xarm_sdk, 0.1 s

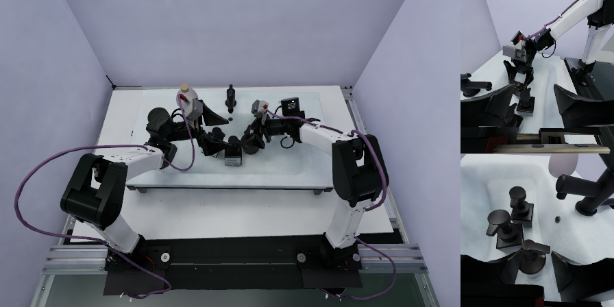R 418 -61 103, 22 89 -40, 98 -21 7, 61. L 336 22 235, 12 -99 11, -99 -11 8, 91. Camera -112 12 854, 51 0 -86, 0 -100 0
right.set_servo_cartesian([417.8, -60.8, 102.8, 170.1, -66.3, 87.0])
right.set_gripper_position(549)
left.set_servo_cartesian([336.1, 22.0, 234.6, 36.8, -82.5, 59.8])
left.set_gripper_position(812)

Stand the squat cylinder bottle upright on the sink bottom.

right.set_servo_cartesian([399.0, -80.3, 116.9, 180.1, -66.7, 79.0])
right.set_gripper_position(551)
left.set_servo_cartesian([336.0, 21.9, 234.4, 37.4, -82.4, 59.2])
left.set_gripper_position(807)
